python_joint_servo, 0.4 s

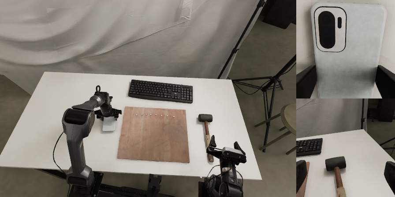R joints -6 -1 0 6 20 -2, 178 -332 201, 96 -18 -23, -21 -98 -8, 100. L joints 1 118 -70 -4 50 -7, 357 265 23, -4 0 -100, 9 -100 0, 75. Camera -104 15 946, 56 2 -83, 5 -100 1
right.servo_j([-0.108, -0.019, -0.001, 0.106, 0.351, -0.032])
right.gripper.move(0.100)
left.servo_j([0.012, 2.067, -1.229, -0.078, 0.871, -0.123])
left.gripper.move(0.075)

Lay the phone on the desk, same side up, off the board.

left.servo_j([0.038, 2.096, -1.261, -0.073, 0.862, -0.094])
left.gripper.move(0.060)
